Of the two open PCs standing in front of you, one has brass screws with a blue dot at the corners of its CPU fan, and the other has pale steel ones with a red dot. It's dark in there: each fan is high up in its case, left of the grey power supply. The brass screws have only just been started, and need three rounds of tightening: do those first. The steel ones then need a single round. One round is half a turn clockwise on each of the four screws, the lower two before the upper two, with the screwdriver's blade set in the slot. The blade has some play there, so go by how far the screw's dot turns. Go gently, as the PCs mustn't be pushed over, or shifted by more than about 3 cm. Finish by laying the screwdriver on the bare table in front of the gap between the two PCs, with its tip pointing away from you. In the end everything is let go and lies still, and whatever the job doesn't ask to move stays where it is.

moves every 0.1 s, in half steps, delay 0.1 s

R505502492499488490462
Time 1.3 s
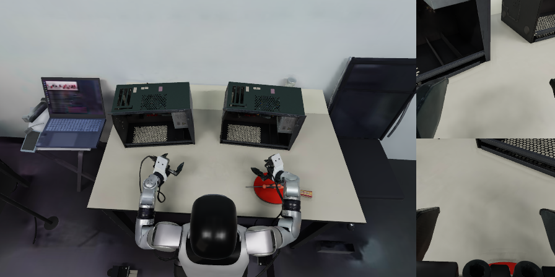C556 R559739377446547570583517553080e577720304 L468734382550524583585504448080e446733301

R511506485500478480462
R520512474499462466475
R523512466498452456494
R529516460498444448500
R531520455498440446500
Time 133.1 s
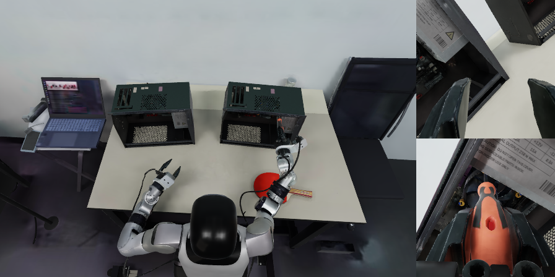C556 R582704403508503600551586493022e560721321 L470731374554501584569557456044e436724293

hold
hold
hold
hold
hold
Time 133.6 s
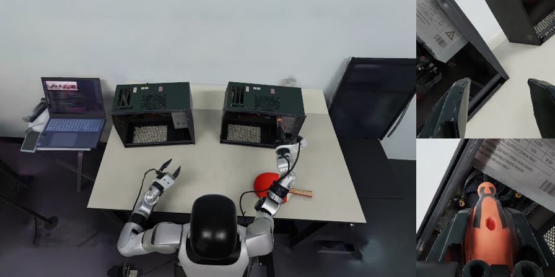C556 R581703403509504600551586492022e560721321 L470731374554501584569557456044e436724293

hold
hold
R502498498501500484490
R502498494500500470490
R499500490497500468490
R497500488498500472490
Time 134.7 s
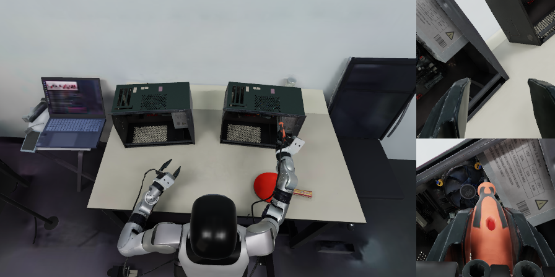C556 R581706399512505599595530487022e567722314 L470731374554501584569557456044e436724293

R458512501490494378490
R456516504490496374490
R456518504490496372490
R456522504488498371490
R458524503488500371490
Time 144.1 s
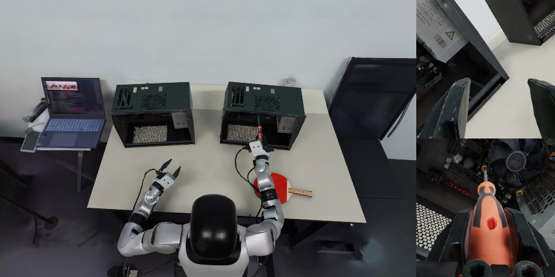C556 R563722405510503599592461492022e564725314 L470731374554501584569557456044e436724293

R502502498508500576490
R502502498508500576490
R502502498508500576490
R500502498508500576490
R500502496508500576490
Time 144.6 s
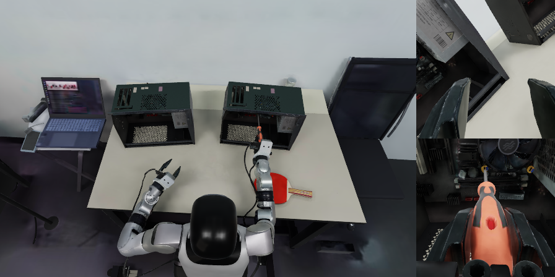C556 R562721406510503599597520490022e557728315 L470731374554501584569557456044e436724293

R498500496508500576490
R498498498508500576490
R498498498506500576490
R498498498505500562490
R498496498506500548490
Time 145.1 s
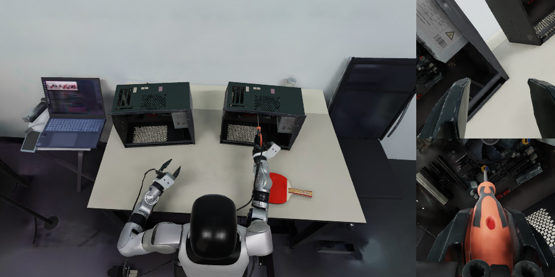C556 R562721405508503600570571492022e551730315 L470731374554501584569557456044e436724293

R498496498504502524490
R498496498501502508490
R498496498
R498496498
R498496498
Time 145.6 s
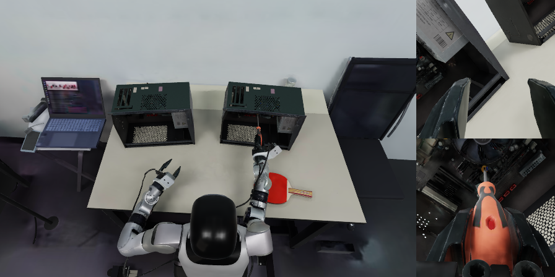C556 R562721405508503600561579492022e549730315 L470731374554501584569557456044e436724293

R498496498
R498496498
R498496498
R499496492499500484490
R499494484498500470490
R496494480499500464490
R494496480499500466490
R485488485499496442490
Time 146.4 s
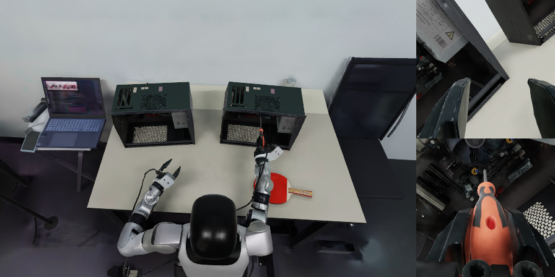C556 R565723403513506599571569487022e552731313 L470731374554501584569557456044e436724293

R481482489497494414490
R485484491493492392490
R483486491491490386490
R487490491490490380490
R491496491488492377490
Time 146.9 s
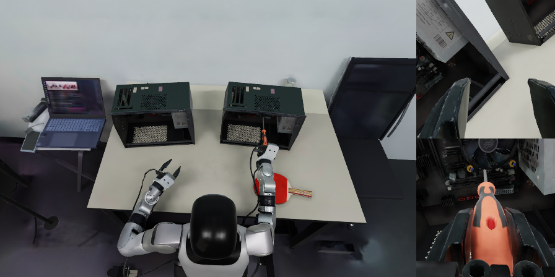C556 R567721401514504599599501486022e561729310 L470731374554501584569557456044e436724293

R495498492488492373490
R497498492486492371490
R500500494485492369490
R502502494485494369490
R504502498485494369490
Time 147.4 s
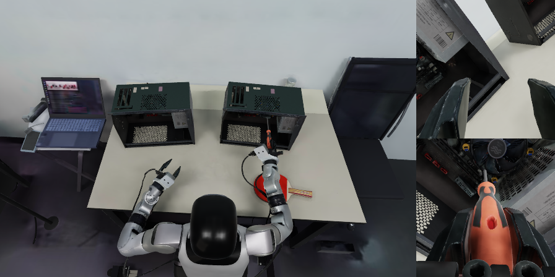C556 R572720399513501599556417494022e573721309 L470731374554501584569557456044e436724293

R512508497483496369490
R512510499484496371490
R514512499484498375490
R514514499484498379490
R516514499484500381490
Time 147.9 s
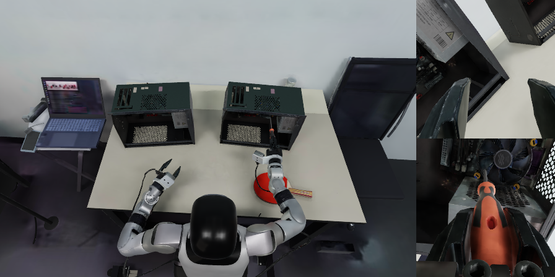C556 R577720400510500600464407504022e579711310 L470731374554501584569557456044e436724293

R514514501487500385490
R512514501487500391490
R510514503490502429490
R508512505495502464490
R506508504497502490490
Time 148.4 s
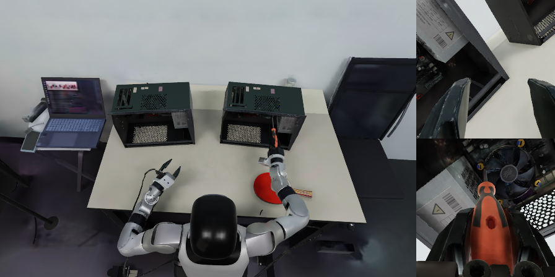C556 R579720401509501600416447508022e580706312 L470731374554501584569557456044e436724293

R504506500
R502506498
R504504498
R504504498
R504504498
R504504498
R504502498
R504502498
R504502498
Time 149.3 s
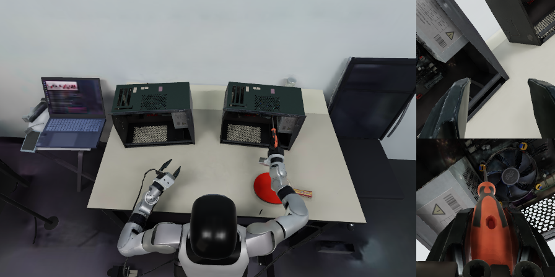C556 R580721401509502600415448509022e579707312 L470731374554501584569557456044e436724293

R502502500
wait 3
R498502502500500498490
R498502504
R498502504
R496498502
R494496502
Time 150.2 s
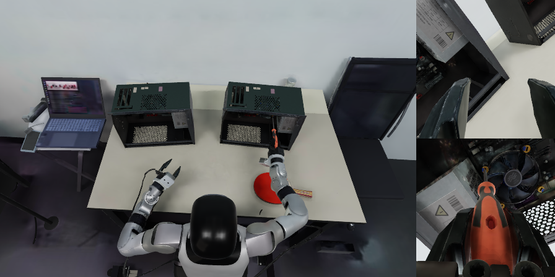C556 R580722401510502600414449510022e579707312 L470731374554501584569557456044e436724293

R494494502
R498496502
R496496502
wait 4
R502498502
R504498504
R504500504
hold
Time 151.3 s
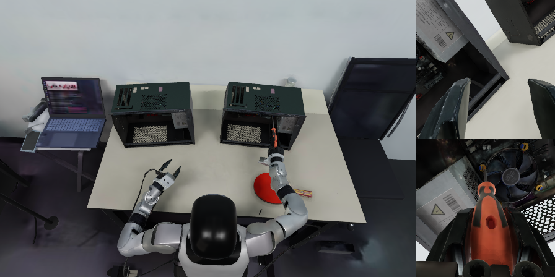C556 R580721402509501600414450509022e579707313 L470731374554501584569557456044e436724293

hold
hold
hold
hold
R502502500
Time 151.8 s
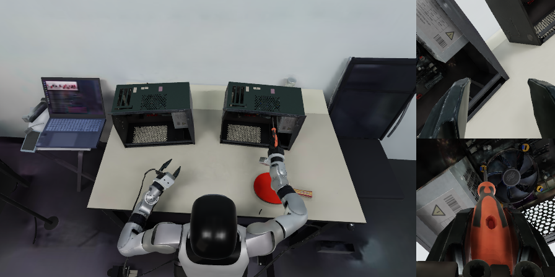C556 R580721402509502600414450509022e579707313 L470731374554501584569557456044e436724293

hold
hold
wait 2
R500500502
R502500504
hold
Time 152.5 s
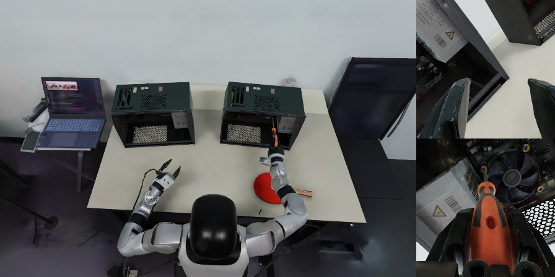C556 R580721402509502600414449508022e579707313 L470731374554501584569557456044e436724293

hold
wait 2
R500498498
R500498494
R501498490
R503498488
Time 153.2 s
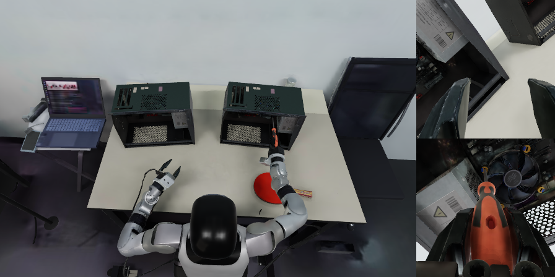C556 R580721402509502600414449509022e579707313 L470731374554501584569557456044e436724293

R504500494
R504500502
R506500504
hold
hold
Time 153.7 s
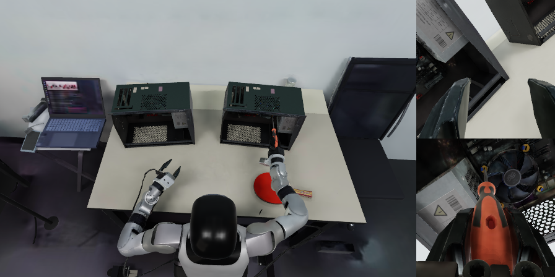C556 R580721401509502600414449509022e579707313 L470731374554501584569557456044e436724293

hold
hold
R500498502
R500500504
hold
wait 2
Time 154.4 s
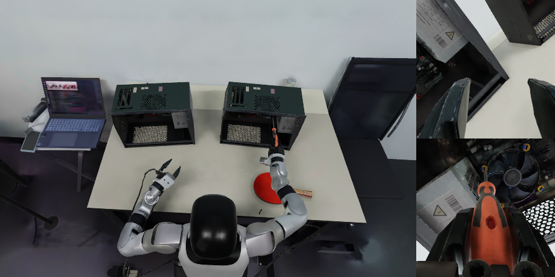C556 R580721402509502600414449509022e579707313 L470731374554501584569557456044e436724293

hold
hold
R500500502
R500500504
hold
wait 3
